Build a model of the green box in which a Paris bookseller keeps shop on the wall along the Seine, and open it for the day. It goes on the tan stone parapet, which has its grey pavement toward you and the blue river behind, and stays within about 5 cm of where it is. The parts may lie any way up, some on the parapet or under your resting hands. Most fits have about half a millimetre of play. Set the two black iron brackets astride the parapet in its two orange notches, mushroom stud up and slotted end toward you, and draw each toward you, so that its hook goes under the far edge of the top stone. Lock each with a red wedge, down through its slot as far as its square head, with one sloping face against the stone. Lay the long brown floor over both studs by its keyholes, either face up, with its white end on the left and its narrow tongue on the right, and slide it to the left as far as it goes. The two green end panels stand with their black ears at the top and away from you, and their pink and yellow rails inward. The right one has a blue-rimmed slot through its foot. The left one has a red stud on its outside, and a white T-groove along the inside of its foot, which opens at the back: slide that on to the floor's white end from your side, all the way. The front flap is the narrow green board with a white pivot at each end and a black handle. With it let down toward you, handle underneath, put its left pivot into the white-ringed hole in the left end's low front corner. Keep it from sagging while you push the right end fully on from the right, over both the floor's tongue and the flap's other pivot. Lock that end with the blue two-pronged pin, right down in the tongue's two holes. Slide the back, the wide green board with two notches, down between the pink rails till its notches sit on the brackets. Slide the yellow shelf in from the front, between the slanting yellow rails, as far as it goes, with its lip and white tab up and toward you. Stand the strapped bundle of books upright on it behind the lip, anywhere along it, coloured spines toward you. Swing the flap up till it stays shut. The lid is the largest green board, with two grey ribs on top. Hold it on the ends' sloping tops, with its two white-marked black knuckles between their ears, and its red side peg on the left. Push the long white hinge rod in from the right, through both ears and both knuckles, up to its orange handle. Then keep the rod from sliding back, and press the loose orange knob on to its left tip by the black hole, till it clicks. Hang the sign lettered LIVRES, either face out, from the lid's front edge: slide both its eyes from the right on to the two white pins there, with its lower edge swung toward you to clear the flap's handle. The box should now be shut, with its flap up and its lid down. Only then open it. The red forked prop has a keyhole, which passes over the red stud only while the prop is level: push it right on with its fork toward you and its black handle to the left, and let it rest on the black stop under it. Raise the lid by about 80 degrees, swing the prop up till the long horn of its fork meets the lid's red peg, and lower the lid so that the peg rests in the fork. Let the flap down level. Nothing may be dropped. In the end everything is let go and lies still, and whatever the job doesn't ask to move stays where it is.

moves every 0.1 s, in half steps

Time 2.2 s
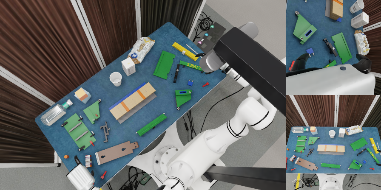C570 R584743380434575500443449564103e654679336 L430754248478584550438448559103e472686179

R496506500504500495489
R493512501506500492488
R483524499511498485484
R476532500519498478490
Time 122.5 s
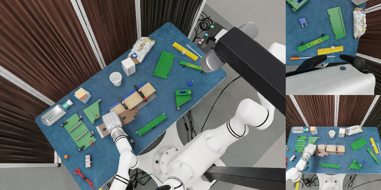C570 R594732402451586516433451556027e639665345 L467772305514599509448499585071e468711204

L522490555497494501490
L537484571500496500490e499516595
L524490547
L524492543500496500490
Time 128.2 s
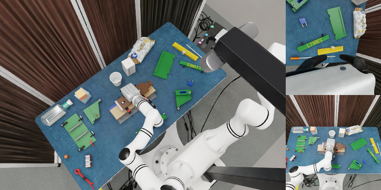C570 R594732402451586516433451556028e639665345 L489778347514598511438500578071e488720254

L493500492
L491500491
L492500494
L490502493
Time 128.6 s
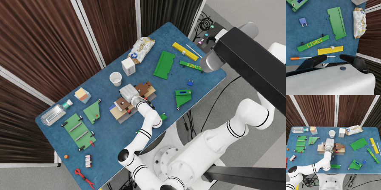C570 R594732402451586516433451556028e639665345 L487778346514598511438500578071e487720253

L492500494
L494500495
L495500496
L497500496
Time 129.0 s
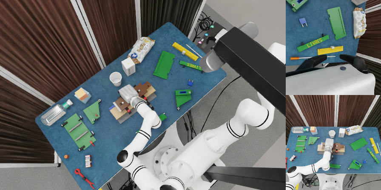C570 R594732402451586516433451556028e639665345 L487778346514598511438500578071e486720252

L497500496
hold
hold
hold
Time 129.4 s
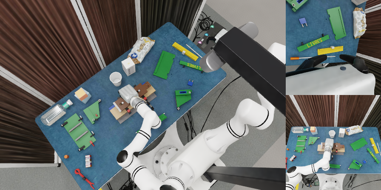C570 R594732402451586516433451556028e639665345 L486778346514598511438500578071e486720252

L499502497500500500520
L498502499500500500520
L498500499500500500516
L500500500500500500505
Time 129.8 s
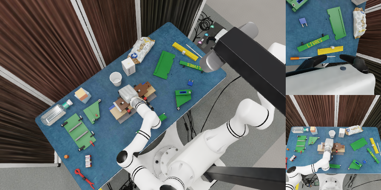C570 R594732402451586516433451556028e639665345 L486778345514598511438500578076e486721252

hold
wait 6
L500492500
L498484499
L494468499504500502505
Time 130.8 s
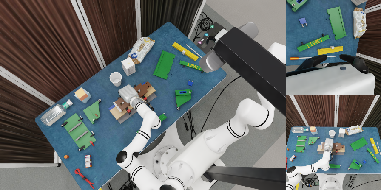C570 R594732402451586516433451556028e639665345 L486777345514598510438500579077e485720251

L492458498506500501505
L492460503517498501505
L491466505525496503505
L497474507531500506505
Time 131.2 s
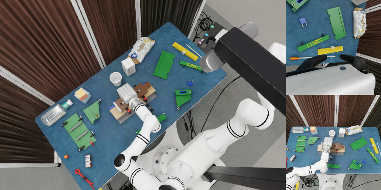C570 R594732402451586516433451556028e639665345 L485769346512596524437488577079e483721247

L504480511535502506505
L504482511537504507505e491510472
L504482511534508507505e486500478
L494480508532512513505
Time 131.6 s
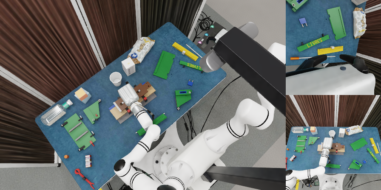C570 R594732402451586516433451556028e639665345 L486764349511586549440467573083e483724241

L489480508532512511505
L492482507531518510506
L491482509528522511505e480486490
L488488507525524512506e476478500
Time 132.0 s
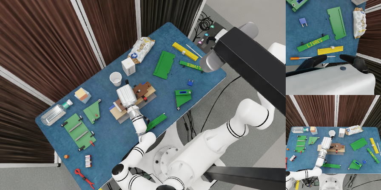C570 R594732402451586516433451556028e639665345 L486760351515575565449450570086e481724237

L487490509522526515505
L487494509517530515506
L485496508513534515505
L480498506506536516506
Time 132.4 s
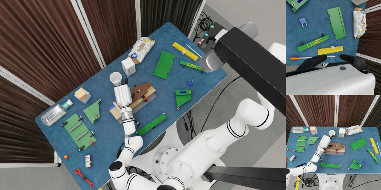C570 R594732402451586516433451556028e639665345 L484758353528566570469437572090e477719240

L478496505501536516505
L472496502494534517506
L471500500489532519506
L466502497482528518506
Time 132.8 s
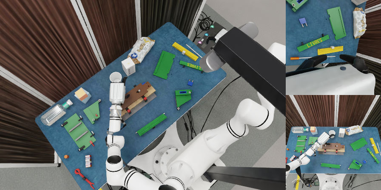C570 R594732402451586516433451556028e639665345 L479758352539571558492440579094e473711245

L465506494476526517505
L460508492472520517505
L456508490469516518500
L455508487466508515500
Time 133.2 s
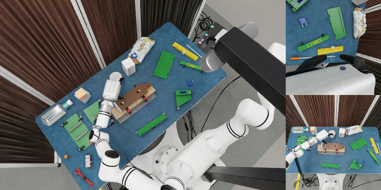C570 R594732402451586516433451556028e639665345 L472760350539585536508458590096e470701250

L453508486465504517500
L455514483464498516500
L451520481465494517500
L451526477468488516500
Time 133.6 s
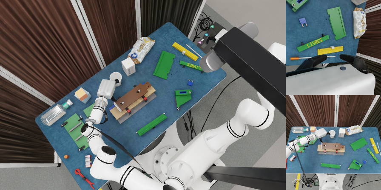C570 R594732402451586516433451556028e639665345 L463764347529594515509482598096e467688252

L451530477469484518500
L453532478471480515500
L450530478474476517500
L450530474477474516500e492478489
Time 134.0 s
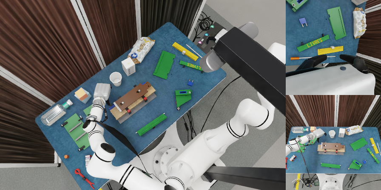C570 R594732402451586516433451556028e639665345 L453772341517599498495502600096e467681253

L454526476480472515500
L449526476485470517500
L475532477487474509500
L484518483494474499500
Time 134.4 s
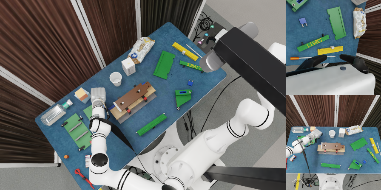C570 R594732402451586516433451556028e639665345 L445777337507599490479512597096e464686246

L469516485498474513500e505608447
L449522478497468521500
L449532471499466521500
L453528473500468522500
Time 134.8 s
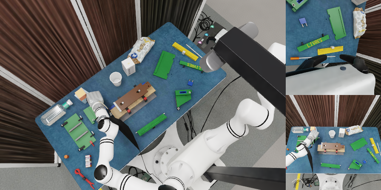C570 R594732402451586516433451556028e639665345 L436782332497599489456509589097e467707239

L475518483500482513500
L482516487502486510500
L476518486504484511500
L474524481501484512500
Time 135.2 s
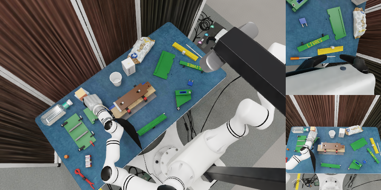C570 R594732402451586516433451556028e639665345 L431786329490599490445503584097e472715238

L485514489501490507500
L492512494500494504500
L489514495501494503500
L490516493501494503500
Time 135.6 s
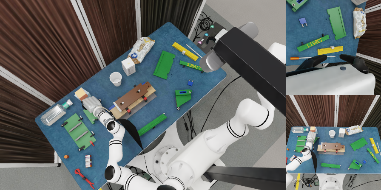C570 R594732402451586516433451556028e639665345 L429788328487599490441501581097e475718239

L493512497
L496512498501498503500
L495512497
L497514496
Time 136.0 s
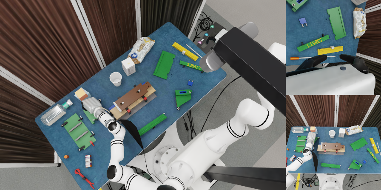C570 R594732402451586516433451556028e639665345 L428791327486598490440500580097e477720239

L498510499
L500504500
Le494492504
Le494492504
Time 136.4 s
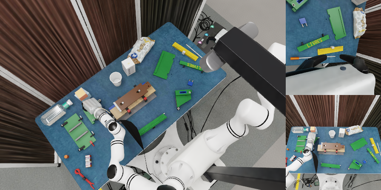C570 R594732402451586516433451556028e639665345 L428792327486599490439500580097e477720239

L496496500
L497496501
hold
hold
hold
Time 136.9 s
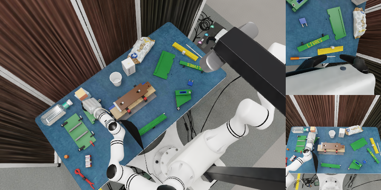C570 R594732402451586516433451556028e639665345 L428792327486598490440500580097e477720239

L499504502
L500508500
L499514497
L501518498
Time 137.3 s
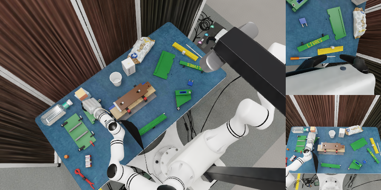C570 R594732402451586516433451556028e639665345 L427793327486598490440499580097e477720240

L499516497
L501514498
L501514498
L503512499e497494507
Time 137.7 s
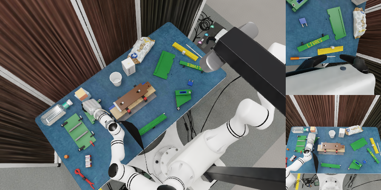C570 R594732402451586516433451556028e639665345 L427796326486598490440499580097e478721240

L502508501e494490508
L496506498
L495504496
hold
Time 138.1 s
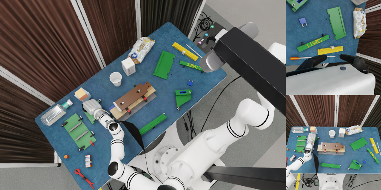C570 R594732402451586516433451556028e639665345 L427797326486599490439499580097e478720241

hold
hold
L501502498500500500496
hold
hold
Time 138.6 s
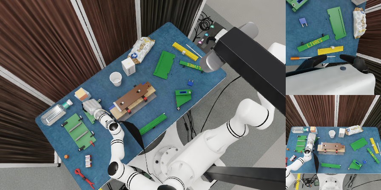C570 R594732402451586516433451556028e639665345 L427797327486598490440499580097e478720241

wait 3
L500500500500500500495
L500500500500500500495
hold
hold
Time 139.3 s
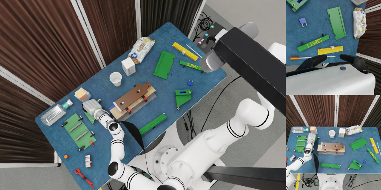C570 R594732402451586516433451556028e639665345 L427797326486598490440499580095e478720241

hold
hold
L500500500500500500460
L500500500500500500460
L500500500500500500460
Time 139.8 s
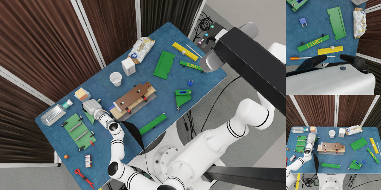C570 R594732402451586516433451556028e639665345 L427797326486598490440499580094e478720241

L500500500500500500460
L500500500500500500460
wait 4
L500492500
L500486500
